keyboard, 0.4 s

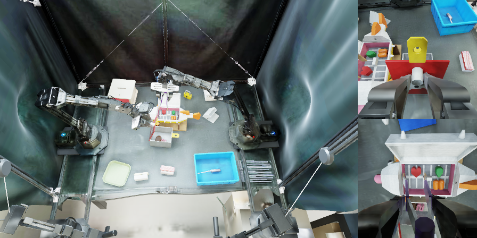R -68 1131 835, -4 100 -1, 100 4 -6, 34. L -138 1157 688, 72 69 -6, -9 0 -100, 18. Camera 1340, 1 85 53, 100 -1 0

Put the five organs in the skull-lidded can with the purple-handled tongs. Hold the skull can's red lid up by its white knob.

R> a3 f9 w2 l1 x3 L> x4
